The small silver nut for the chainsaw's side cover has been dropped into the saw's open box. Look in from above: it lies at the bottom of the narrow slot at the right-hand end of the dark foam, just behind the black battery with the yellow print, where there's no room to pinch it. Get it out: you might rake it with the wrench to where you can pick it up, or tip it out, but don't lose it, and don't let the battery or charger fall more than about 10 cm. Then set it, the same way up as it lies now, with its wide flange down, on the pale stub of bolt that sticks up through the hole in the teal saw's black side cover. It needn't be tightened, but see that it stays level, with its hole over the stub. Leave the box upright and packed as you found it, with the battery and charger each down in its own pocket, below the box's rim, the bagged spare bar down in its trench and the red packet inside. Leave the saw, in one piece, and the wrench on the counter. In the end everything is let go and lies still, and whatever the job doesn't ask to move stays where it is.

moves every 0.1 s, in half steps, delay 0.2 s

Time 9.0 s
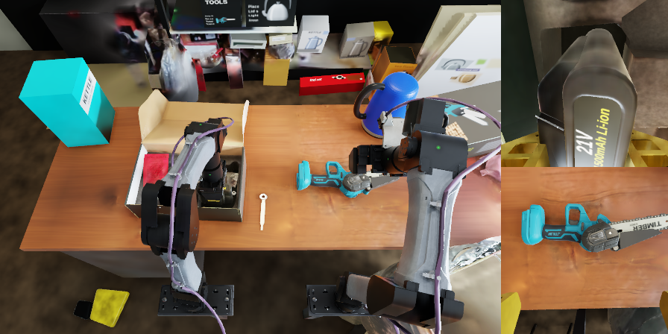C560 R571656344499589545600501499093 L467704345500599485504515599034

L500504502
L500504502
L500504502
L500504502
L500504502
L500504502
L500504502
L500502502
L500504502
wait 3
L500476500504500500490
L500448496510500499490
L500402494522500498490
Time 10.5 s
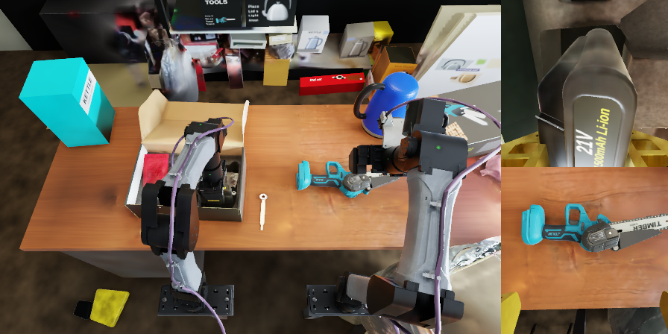C560 R571656344499589545600501499093 L467704346499599485504515599034

L499360490532500497490
L487338489542500499490
L475342486546500498490
L425396486528500502490
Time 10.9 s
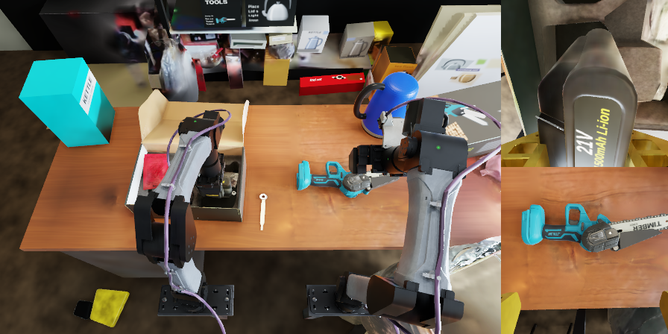C560 R571656344499589545600501499093 L467691347501600498504502600034

L377444494514502505490
L340480505503502510490
L337490513503510510490
L345492515503518510490
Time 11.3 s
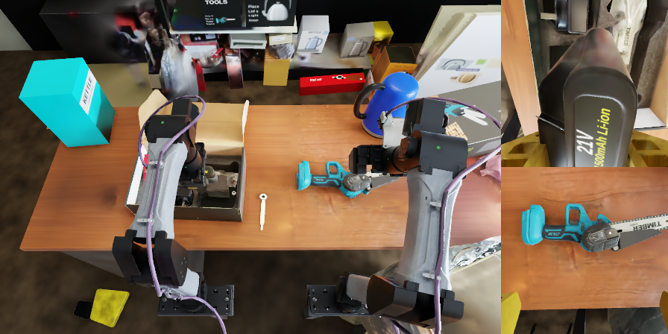C560 R571656344499589545600501499093 L454675345500599514498486599034

L343498517503520510490
L342504505503520510490
L341504497503520512490
L341502495505522512490
